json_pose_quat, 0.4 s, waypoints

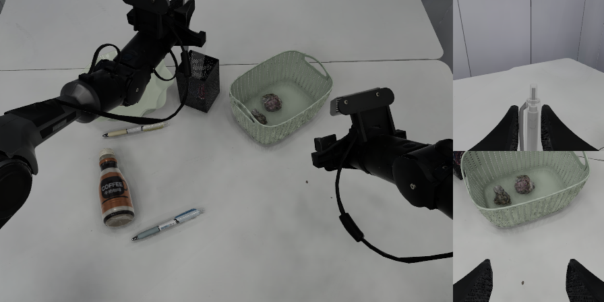R 352 -194 178, 66 20 -73, 29 -96 0, 53. L 591 67 254, 91 -40 -7, -40 -92 0, 15. Camera 22 -14 695, 51 0 -86, 1 -100 0
{"right": {"position": [0.352, -0.194, 0.178], "rotation": [0.055, -0.918, -0.139, -0.366], "gripper": 0.053}, "left": {"position": [0.591, 0.067, 0.254], "rotation": [0.138, 0.717, -0.152, 0.666], "gripper": 0.015}}

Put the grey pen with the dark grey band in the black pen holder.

{"right": {"rotation": [0.056, -0.919, -0.139, -0.366], "gripper": 0.054}, "left": {"position": [0.591, 0.069, 0.219], "rotation": [0.135, 0.718, -0.155, 0.665], "gripper": 0.013}}
